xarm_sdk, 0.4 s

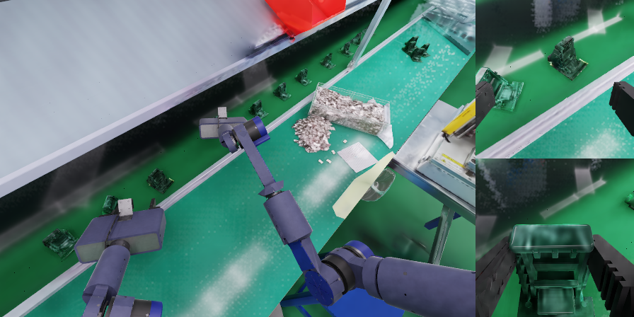R 791 -68 92, 82 -1 -57, -1 -100 -1, 40. L 476 174 135, 82 4 -56, 5 -100 0, 72. Base. Head -8 55. Camera 219 -11 678, 56 -13 -82, -14 -99 6
right.set_servo_cartesian([791.0, -68.2, 91.5, -179.1, -55.2, -1.5])
right.set_gripper_position(416)
left.set_servo_cartesian([475.5, 173.7, 135.0, 179.8, -55.6, 3.0])
left.set_gripper_position(751)
base.move(0.0, 0.0, 0.0)
head.move(-8.0, 54.9)

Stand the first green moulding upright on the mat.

right.set_servo_cartesian([787.0, -83.3, 93.7, -178.9, -55.3, -1.7])
right.set_gripper_position(292)
left.set_servo_cartesian([475.5, 174.0, 135.0, 179.8, -55.6, 3.1])
left.set_gripper_position(746)
base.move(0.0, 0.0, 0.1)
head.move(-8.0, 54.8)
